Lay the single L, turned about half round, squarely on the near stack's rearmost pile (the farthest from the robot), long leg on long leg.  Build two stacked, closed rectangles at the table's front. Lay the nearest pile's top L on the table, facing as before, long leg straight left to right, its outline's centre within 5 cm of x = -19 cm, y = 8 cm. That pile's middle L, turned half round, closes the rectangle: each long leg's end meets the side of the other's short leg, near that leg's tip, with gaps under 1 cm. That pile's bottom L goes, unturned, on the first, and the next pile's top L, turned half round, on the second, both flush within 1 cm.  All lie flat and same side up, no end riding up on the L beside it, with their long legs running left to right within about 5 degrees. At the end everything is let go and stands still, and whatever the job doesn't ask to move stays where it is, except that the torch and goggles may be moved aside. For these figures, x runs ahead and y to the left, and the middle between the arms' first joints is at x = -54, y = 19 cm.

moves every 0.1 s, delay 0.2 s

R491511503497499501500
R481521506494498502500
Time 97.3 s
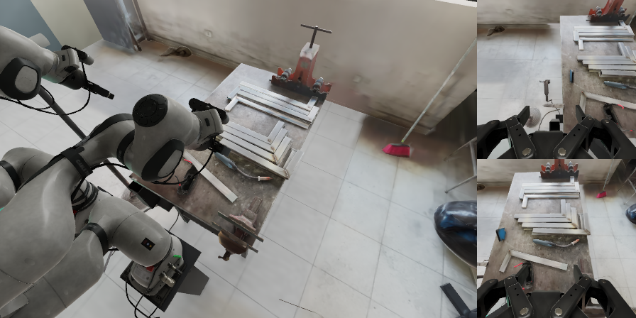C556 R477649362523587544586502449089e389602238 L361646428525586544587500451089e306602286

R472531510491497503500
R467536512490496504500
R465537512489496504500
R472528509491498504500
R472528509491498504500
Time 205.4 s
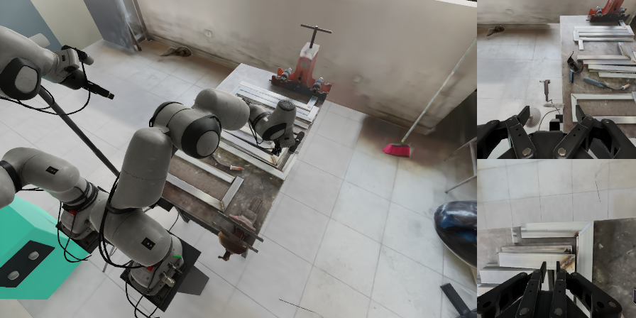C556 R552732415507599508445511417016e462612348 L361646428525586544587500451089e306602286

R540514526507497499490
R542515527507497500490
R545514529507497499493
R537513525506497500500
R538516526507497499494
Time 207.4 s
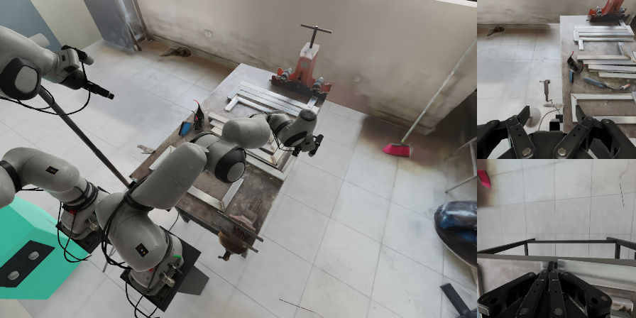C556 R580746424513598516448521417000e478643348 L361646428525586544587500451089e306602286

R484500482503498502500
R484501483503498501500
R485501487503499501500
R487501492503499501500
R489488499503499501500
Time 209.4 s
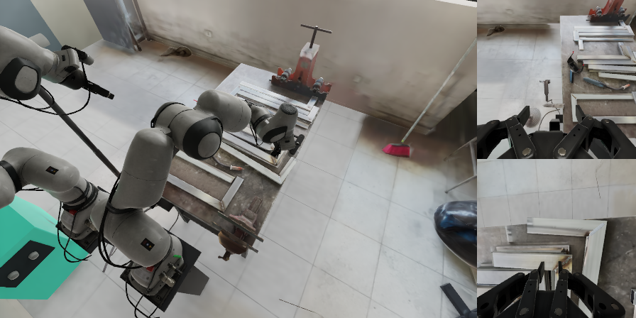C556 R546734412503600508444508417034e460608346 L361646428525586544587500451089e306602286

R459493481497503500500
R462493483498503500508
R467493484498503500508
R471494485499502499505
R475494486499502499500
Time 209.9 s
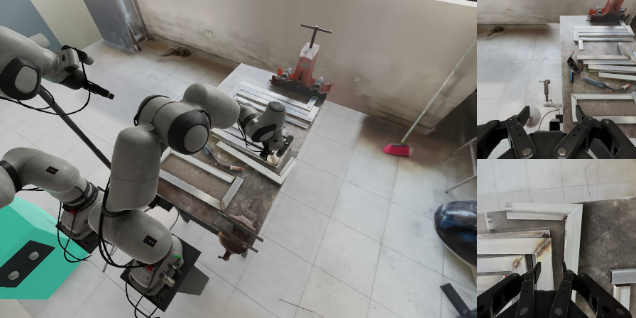C556 R532732408500600502442502418052e453601345 L361646428525586544587500451089e306602286

R478495488
R485495491
R488496492
R489496492500501499500
R489497492
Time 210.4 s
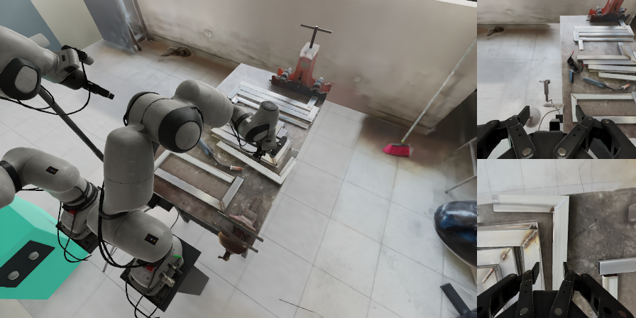C556 R525731406499600500442500419051e450598343 L361646428525586544587500451089e306602286

R488496493
R487496493
R488496494500502499500
R491496494
R494497495
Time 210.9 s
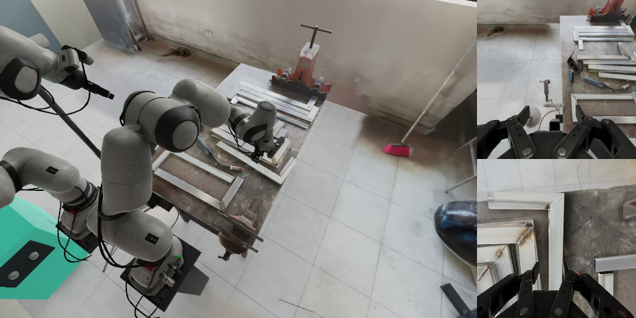C556 R522731404499600499441498419051e448596342 L361646428525586544587500451089e306602286

R496497495
R497497495
R497497496
R497497497
R498498498
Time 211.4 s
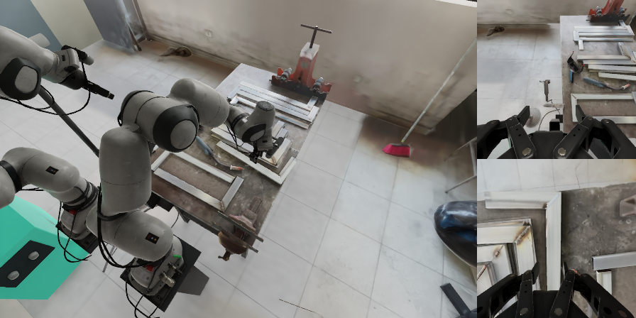C556 R521731404499600499440498420051e447595342 L361646428525586544587500451089e306602286

hold
hold
hold
hold
R501501501
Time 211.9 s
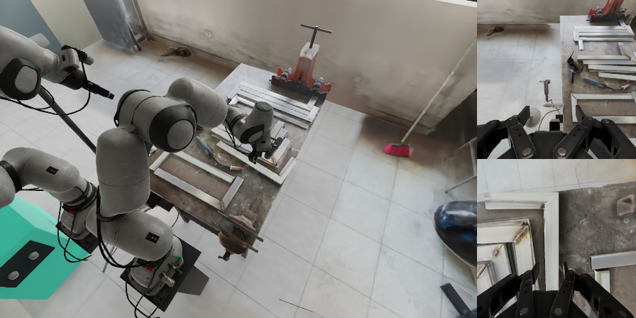C556 R520730403500600500440499420051e447595341 L361646428525586544587500451089e306602286

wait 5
R500513501
R500523501
R500525501
R499529502
R498529503
R498527504
R499522505
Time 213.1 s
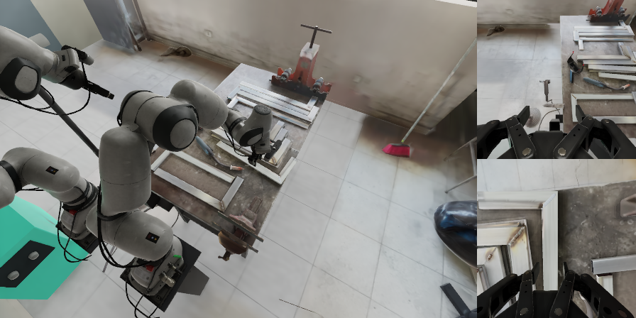C556 R520736402501600498440499420051e447597343 L361646428525586544587500451089e306602286

R500519505
R500516505503500502500
R501515506503500502500
R501515505503499502500
R501515505502499502500
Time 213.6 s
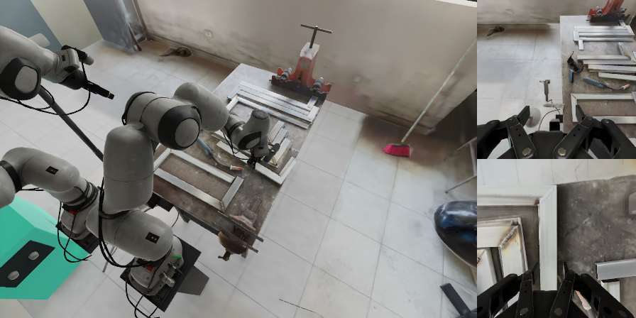C556 R520741402502600498440499420051e448599345 L361646428525586544587500451089e306602286

R501516505502499502500
R501513505502499502500
R502511506503499502500
R502509506503499502500
R502507506503499502500
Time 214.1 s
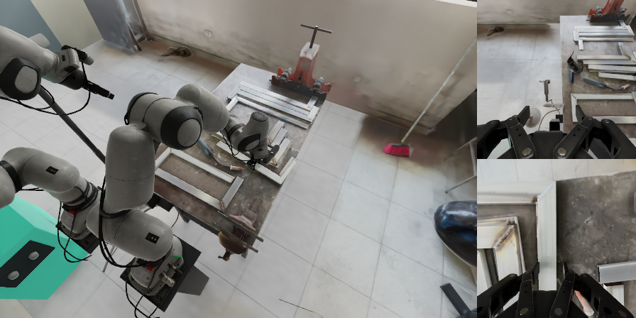C556 R519744401502600497440499420051e449600346 L361646428525586544587500451089e306602286

R502507506502499502500
R501506506502499502500
R502506505502499502500
R503505504
R502504503
